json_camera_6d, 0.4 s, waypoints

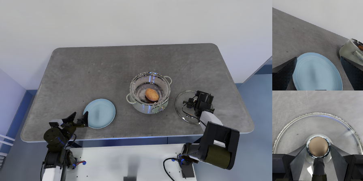R 367 80 904, 23 -12 96, 94 29 -19, 45. L -296 124 788, 29 -68 67, 87 -11 -48, 88. Camera 867, -1 -52 -85
{"right": {"position": [0.367, 0.080, 0.904], "rotation": [0.256, -0.949, -0.184, 0.938, 0.290, -0.190], "gripper": 0.045}, "left": {"position": [-0.296, 0.124, 0.788], "rotation": [-0.397, -0.725, -0.563, 0.872, -0.107, -0.477], "gripper": 0.088}}

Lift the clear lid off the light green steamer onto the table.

{"right": {"position": [0.368, 0.077, 0.902], "rotation": [0.254, -0.947, -0.195, 0.938, 0.291, -0.190], "gripper": 0.084}, "left": {"position": [-0.340, 0.120, 0.786], "rotation": [-0.450, -0.660, -0.602, 0.886, -0.247, -0.392], "gripper": 0.088}}
